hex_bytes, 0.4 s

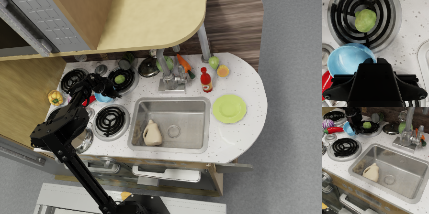R -360 659 448, 0 96 29, 89 13 -43, 5. Camera 702, -24 84 48, 96 27 0

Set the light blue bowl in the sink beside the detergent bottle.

84A8BA7857C57C1802FFF
